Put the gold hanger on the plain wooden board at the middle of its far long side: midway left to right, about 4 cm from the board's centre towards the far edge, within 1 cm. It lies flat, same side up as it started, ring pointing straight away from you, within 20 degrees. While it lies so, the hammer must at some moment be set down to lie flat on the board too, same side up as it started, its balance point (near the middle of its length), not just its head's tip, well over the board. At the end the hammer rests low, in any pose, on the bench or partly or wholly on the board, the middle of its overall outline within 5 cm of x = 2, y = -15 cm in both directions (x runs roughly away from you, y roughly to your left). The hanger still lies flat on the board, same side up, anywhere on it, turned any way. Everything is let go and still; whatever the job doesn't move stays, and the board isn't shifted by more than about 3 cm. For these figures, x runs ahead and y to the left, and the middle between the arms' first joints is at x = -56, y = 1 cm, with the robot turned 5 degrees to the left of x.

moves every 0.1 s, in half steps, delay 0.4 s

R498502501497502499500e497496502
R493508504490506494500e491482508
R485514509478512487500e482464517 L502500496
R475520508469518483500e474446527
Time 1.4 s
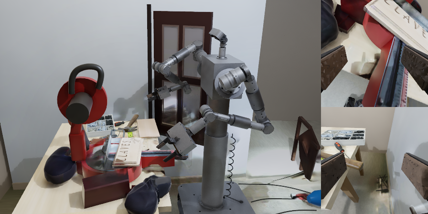C520 R476682784407533487486498599078e496607736 L501682568423563493460460583078e643661602

R470524504460522480500e469430535
R467524496452524475500e468416545
R467524484447524473500e471404552
R466518471440526470500e477394563
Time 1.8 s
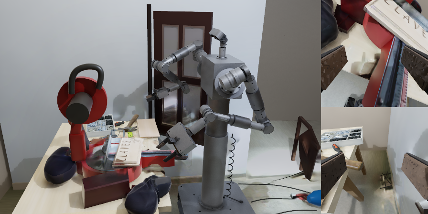C520 R473685786409539490495514599078e493600740 L501682568423563493460460583078e643661602

R467510457438524467500e485384569
R469500440437520468500e494380576
R474488425438518467500e505382583
R482474420443514467500e516386586
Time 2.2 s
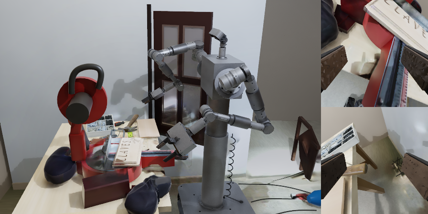C520 R466691783416553488520550584078e487581750 L501682568423563493460460583078e643661602

R484460414447510469500e526390590
R489452416452506470500e534400589
R496444419458504472500e541412588
R501440427464502475500e546422584
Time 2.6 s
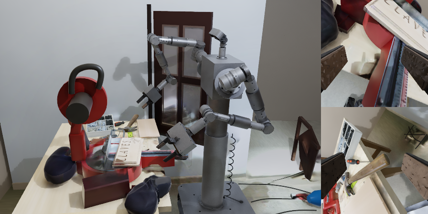C520 R461691770428564474544572554078e487560764 L501682568423563493460460583078e643661602

R503442438471498478500e544438578
R504448451478498483500e540452567
R505456465483498487500e536464556
R505468474489498490500e526476540
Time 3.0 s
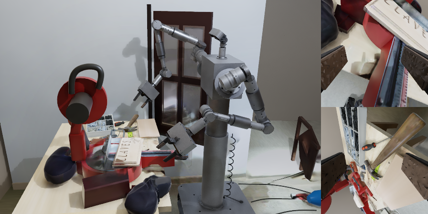C520 R459681753441567455563573526078e494541782 L501682568423563493460460583078e643661602

R504480484494498494500e516486523
R504490491e505494509
R504498495
R505500497
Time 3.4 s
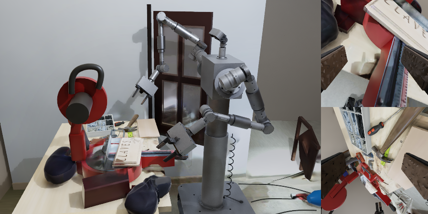C520 R459672744449566445572568516078e501531795 L501682568423563493460460583078e643661602

R505498497
R504498495
R502500496
hold
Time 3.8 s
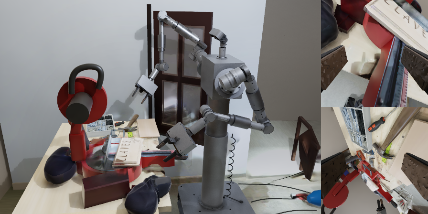C520 R460670743451566443573567514078e503529797 L501682568423563493460460583078e643661602

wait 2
R501502497e498500497
R501508486500498496500e496504493
R500516469498496489500e491508489
R499524456498496485500e485514483
R501532443499496482500e482518478
R502538433500496477500e479524473
R503542424502496473500e477526469
R505546418504498472500e474532464
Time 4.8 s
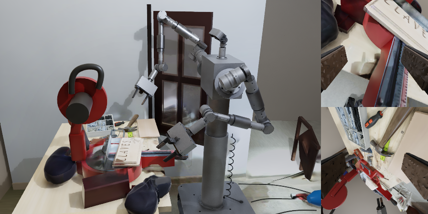C520 R460672738455568442576563515078e502531796 L501682568423563493460460583078e643661602

R505546415504500472500e473538463
R506548413509502472500e472542461
R503548412510506471500e473544458
R502544413511510472500e473548455
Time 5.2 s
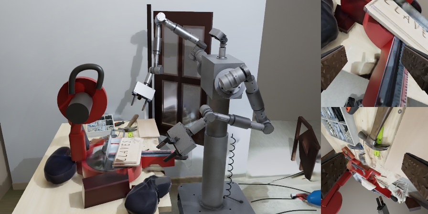C520 R461681722472576442587546517078e497537789 L501682568423563493460460583078e643661602

R501542416515512475500e476552456
R495536417516518476500e478554455
R494530420516526476500e481556453
R490526429518526483500e483556456
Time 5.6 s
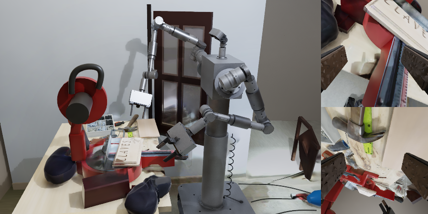C520 R461690706485583447595527515078e492544782 L501682568423563493460460583078e643661602

R488522433517530485500e486558457
R486516441515534486500e490558460
R484512449516536488500e491556461
R484510458516538488500e495556464
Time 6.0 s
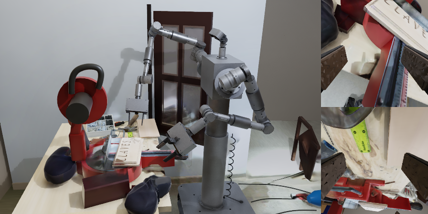C520 R459697687493592461600507499078e487557771 L501682568423563493460460583078e643661602

R485508467513538490500e497552467
R486506476512538493500e499546470
R490506483512536493500e501544471
R493504488512532493500e502540476
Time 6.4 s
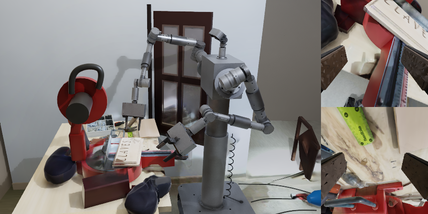C520 R455700676493597475596500472078e485568764 L501682568423563493460460583078e643661602

R494504494510528494500e502534480
R498502497507524496500e502526485
R499502498506518499500e503518489
R500502500503508498500e502512492
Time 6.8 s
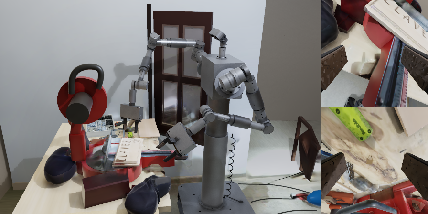C520 R452701673492598485586499449078e485577758 L501682568423563493460460583078e643661602

Re501504497
hold
hold
hold
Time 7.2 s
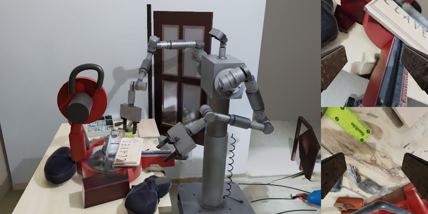C520 R451701673492599491578500437078e486582755 L501682568423563493460460583078e643661602

hold
R495508491498500501460
R489514486498498504460
R489518486498498504466
R490516487497498502483
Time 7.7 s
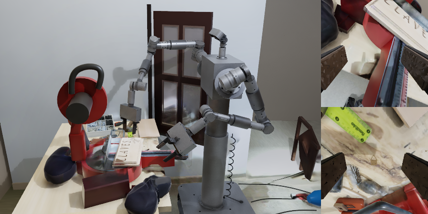C520 R450701673492599491577500437078e486582755 L501682568423563493460460583078e643661602

R496510493498498501493
R497510495
R493512492
R493512492
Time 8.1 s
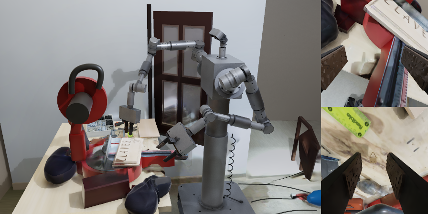C520 R449704670491599490578500437031e486584753 L501682568423563493460460583078e643661602

R496512493
R497512495498498501500
R497510495
R497508495
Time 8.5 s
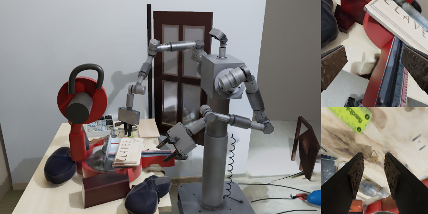C520 R447706669491599489578500438027e487587752 L501682568423563493460460583078e643661602

R497508495
R498508497
R498508497
R498506497
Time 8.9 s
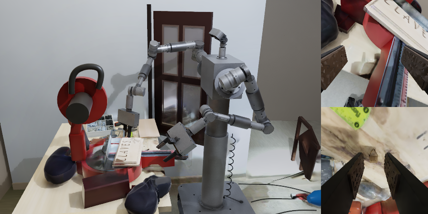C520 R447708668490599489579500438027e487589751 L501682568423563493460460583078e643661602

R498506497
R499504498
R499504498
R498504497
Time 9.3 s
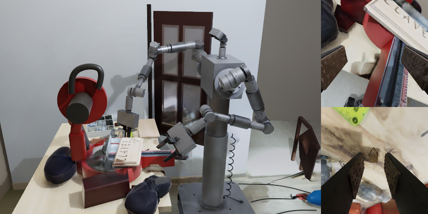C520 R446710667490599488579500438027e488591750 L501682568423563493460460583078e643661602

R499506498
R499504498
R498504497498500501500
R498504497
